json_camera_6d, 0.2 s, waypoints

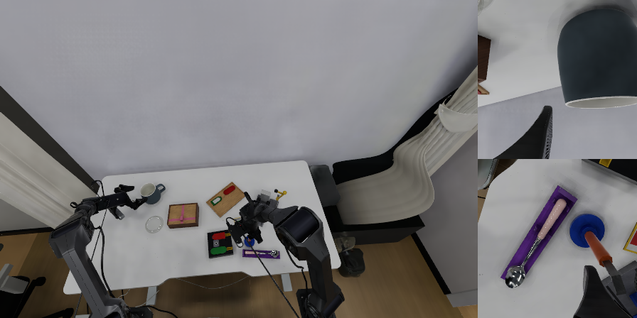R 47 314 937, 2 61 79, -52 -67 53, 33. L -494 174 1080, 49 -9 87, -78 -48 39, 99. Camera 1058, -2 -62 -79
{"right": {"position": [0.047, 0.314, 0.937], "rotation": [-0.855, 0.423, -0.299, -0.518, -0.670, 0.532], "gripper": 0.033}, "left": {"position": [-0.494, 0.174, 1.080], "rotation": [-0.386, 0.871, 0.304, -0.782, -0.484, 0.393], "gripper": 0.099}}

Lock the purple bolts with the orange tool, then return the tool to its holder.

{"right": {"position": [0.049, 0.332, 0.962], "rotation": [-0.873, 0.396, -0.283, -0.486, -0.680, 0.548], "gripper": 0.032}, "left": {"position": [-0.494, 0.174, 1.080], "rotation": [-0.387, 0.871, 0.304, -0.782, -0.484, 0.393], "gripper": 0.099}}
